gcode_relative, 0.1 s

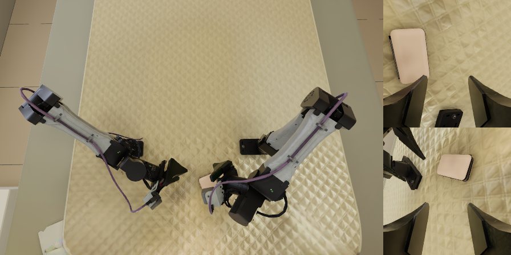R 116 -45 113, 36 85 -39, 45 -53 -72, 55. L 112 92 117, -21 -65 -73, -84 -27 48, 59. Camera 131 -2 852, -26 0 -97, 2 100 0

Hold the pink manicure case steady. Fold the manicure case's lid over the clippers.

T1 G91 G1 X0.0 Y0.0 Z0.0 A0.0 B0.0 C0.0 S55.1
T2 G91 G1 X-0.8 Y-0.1 Z-0.7 A0.0 B0.0 C0.0 S59.7
